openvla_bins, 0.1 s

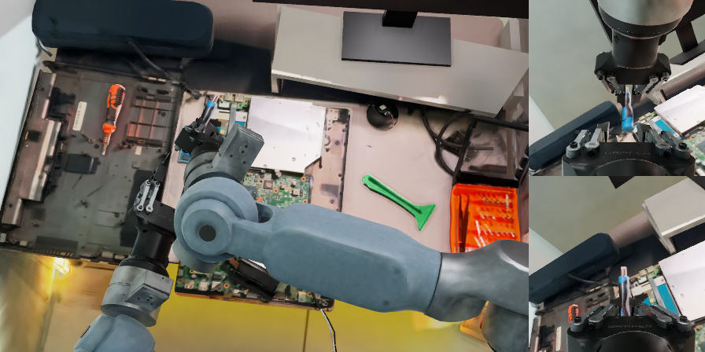R -93 -81 1027, -14 -44 89, 84 42 34, 13. L -125 -19 1001, 20 -83 52, 84 42 33, 39. Camera 1063, 0 -33 -94

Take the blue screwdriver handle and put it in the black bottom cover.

126 129 128 128 128 128 0 128 128 128 128 128 128 97
